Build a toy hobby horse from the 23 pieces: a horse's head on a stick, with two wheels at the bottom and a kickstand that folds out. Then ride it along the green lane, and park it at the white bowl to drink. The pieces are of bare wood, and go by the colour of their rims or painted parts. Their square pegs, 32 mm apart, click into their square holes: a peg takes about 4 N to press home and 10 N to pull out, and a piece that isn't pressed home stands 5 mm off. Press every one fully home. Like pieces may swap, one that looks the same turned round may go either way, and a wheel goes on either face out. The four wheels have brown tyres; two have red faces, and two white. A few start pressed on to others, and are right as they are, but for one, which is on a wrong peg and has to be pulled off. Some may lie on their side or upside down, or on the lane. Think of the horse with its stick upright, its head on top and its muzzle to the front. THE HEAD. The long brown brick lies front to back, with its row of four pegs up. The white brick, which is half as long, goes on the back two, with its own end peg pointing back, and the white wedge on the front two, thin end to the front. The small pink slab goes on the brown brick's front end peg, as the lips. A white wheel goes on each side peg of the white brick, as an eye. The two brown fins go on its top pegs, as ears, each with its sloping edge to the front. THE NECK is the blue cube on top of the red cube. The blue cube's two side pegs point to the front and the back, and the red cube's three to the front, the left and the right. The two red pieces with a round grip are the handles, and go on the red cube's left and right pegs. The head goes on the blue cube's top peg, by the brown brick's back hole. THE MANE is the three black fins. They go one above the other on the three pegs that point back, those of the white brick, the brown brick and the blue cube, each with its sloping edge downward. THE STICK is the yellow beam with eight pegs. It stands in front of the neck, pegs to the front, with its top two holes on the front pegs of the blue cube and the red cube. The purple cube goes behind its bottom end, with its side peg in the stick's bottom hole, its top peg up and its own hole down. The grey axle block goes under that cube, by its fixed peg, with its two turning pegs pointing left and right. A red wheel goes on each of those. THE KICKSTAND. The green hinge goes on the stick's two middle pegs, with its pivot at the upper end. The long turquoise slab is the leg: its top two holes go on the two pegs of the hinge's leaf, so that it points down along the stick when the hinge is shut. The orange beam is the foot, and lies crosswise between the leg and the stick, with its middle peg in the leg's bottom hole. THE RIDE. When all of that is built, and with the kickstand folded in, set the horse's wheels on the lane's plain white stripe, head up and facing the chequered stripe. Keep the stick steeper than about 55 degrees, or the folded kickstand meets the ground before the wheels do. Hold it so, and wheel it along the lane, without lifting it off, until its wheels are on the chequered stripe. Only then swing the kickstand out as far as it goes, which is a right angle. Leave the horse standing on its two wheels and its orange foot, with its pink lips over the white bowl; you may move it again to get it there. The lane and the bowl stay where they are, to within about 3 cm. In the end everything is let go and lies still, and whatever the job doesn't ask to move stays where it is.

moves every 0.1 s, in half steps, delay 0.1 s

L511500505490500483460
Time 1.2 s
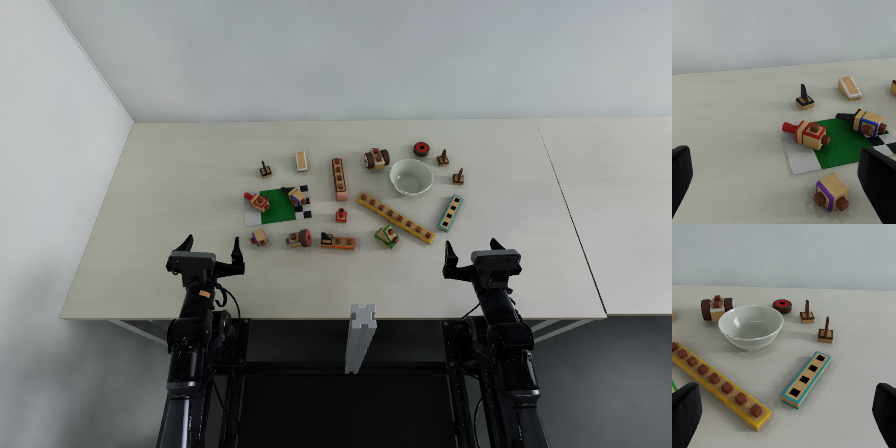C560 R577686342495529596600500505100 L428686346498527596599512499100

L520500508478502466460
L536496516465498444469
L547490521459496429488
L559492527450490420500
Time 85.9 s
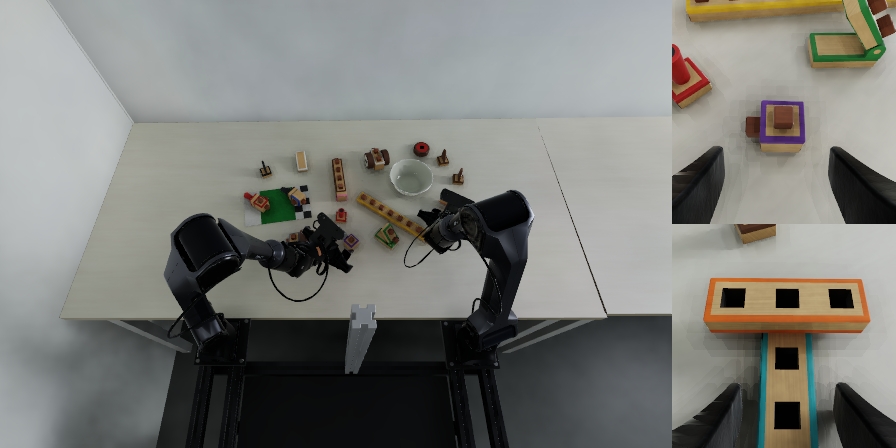C560 R583731383537570561586499449038 L504721358550572548570500428062

R500500500500500500463
R500500500500500500470
R500500500500500500470
R500500500500500500470
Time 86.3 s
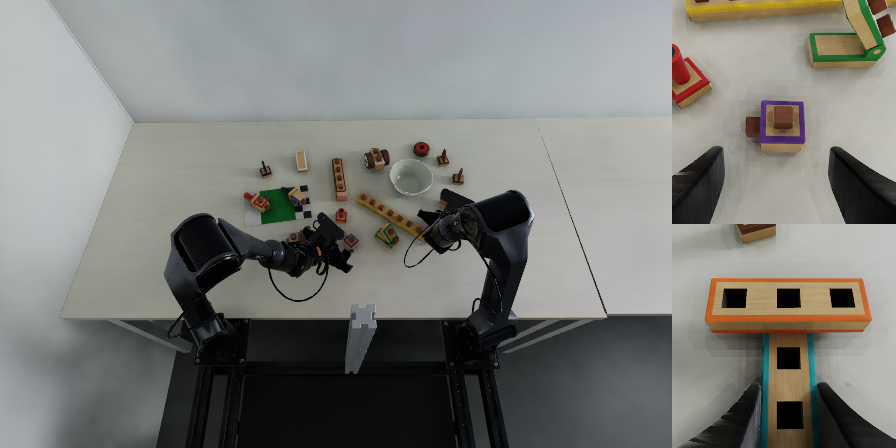C560 R583731383537570561586499449031 L504721358550572548570500428062

R500488500
R500476500
R499450498
R496430498502502503490
R488420494510506525490
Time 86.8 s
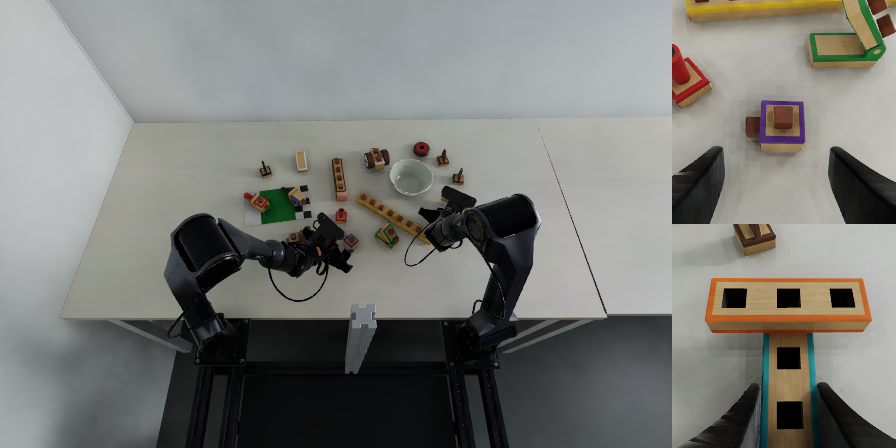C560 R583724383537570561585500448031 L504721358550572548570500428062

R479416488518510546490
R467422477523512567490
R458434466521512578490
R448454454514514586490
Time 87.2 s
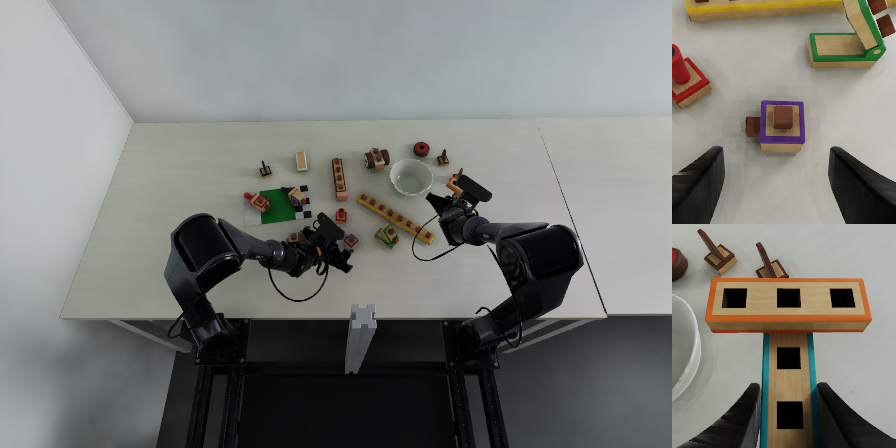C560 R580709381521570568576533444031 L504721358550572548570500428062

R440466450506512589490
R431478441495512589490
R425486433488512590490
R420486422478512587490
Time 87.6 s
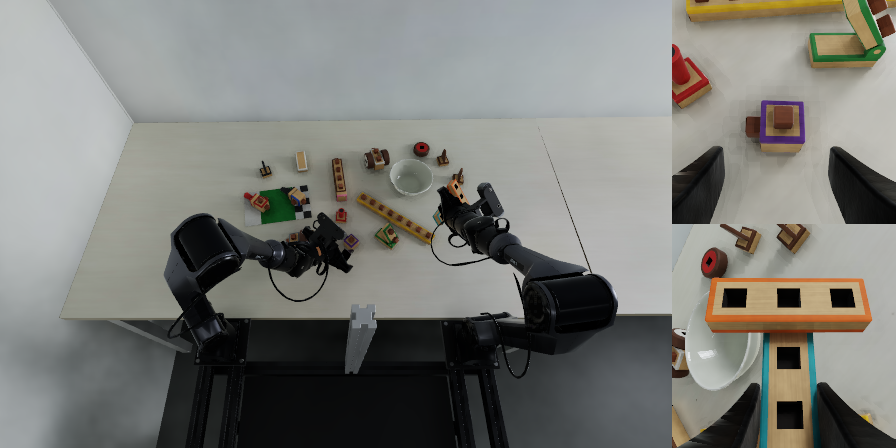C560 R571703374492572569545565438031 L504721358550572548570500428062

R415484415472512589490
R418486406461514587490
R421492396455510581490
R430508398443512572490
